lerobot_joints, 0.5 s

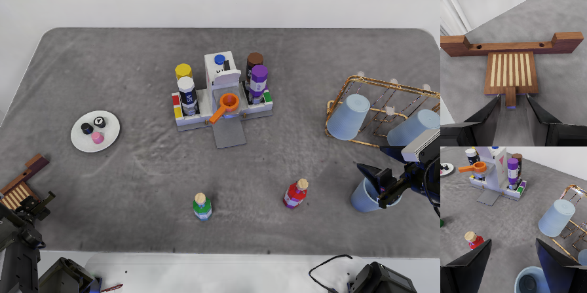R joints -29 50 53 -60 -46 -50, 233 -289 224, 65 45 -61, 58 -82 0, 58. L joints 51 53 10 -1 3 0, 166 493 33, 46 53 -71, 76 -66 1, 34. Camera -1 -3 726, 46 2 -89, 2 -100 -1
{"right_j1.pos": -28.8, "right_j2.pos": 49.5, "right_j3.pos": 52.8, "right_j4.pos": -59.9, "right_j5.pos": -45.7, "right_j6.pos": -49.9, "right_grip.pos": 61, "left_j1.pos": 50.8, "left_j2.pos": 53.3, "left_j3.pos": 9.8, "left_j4.pos": -0.6, "left_j5.pos": 3.1, "left_j6.pos": 0.2, "left_grip.pos": 36}

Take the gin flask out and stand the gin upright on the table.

{"right_j1.pos": -28.8, "right_j2.pos": 49.5, "right_j3.pos": 52.8, "right_j4.pos": -59.9, "right_j5.pos": -45.7, "right_j6.pos": -49.9, "right_grip.pos": 62, "left_j1.pos": 44.5, "left_j2.pos": 36.5, "left_j3.pos": 12.6, "left_j4.pos": -19.2, "left_j5.pos": 10.3, "left_j6.pos": -20.0, "left_grip.pos": 42}
